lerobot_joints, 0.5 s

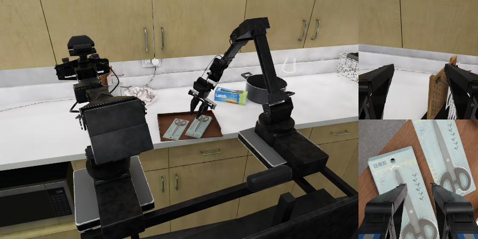R joints 5 35 18 43 44 -150, 405 -167 92, 0 47 -88, 86 46 24, 31. L joints 4 -55 68 0 -16 1, 294 312 466, 100 7 5, 7 -100 0, 65. Camera -591 313 747, 79 -32 -53, -37 -93 0
{"right_j1.pos": 5.5, "right_j2.pos": 35.1, "right_j3.pos": 17.7, "right_j4.pos": 42.8, "right_j5.pos": 43.7, "right_j6.pos": -149.7, "right_grip.pos": 48, "left_j1.pos": 4.2, "left_j2.pos": -55.3, "left_j3.pos": 67.7, "left_j4.pos": 0.0, "left_j5.pos": -16.1, "left_j6.pos": 0.5, "left_grip.pos": 100}

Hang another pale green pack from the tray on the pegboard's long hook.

{"right_j1.pos": 8.8, "right_j2.pos": 36.0, "right_j3.pos": 16.8, "right_j4.pos": 22.4, "right_j5.pos": 38.5, "right_j6.pos": -140.3, "right_grip.pos": 50, "left_j1.pos": 4.2, "left_j2.pos": -55.3, "left_j3.pos": 67.7, "left_j4.pos": 0.0, "left_j5.pos": -16.1, "left_j6.pos": 0.5, "left_grip.pos": 100}
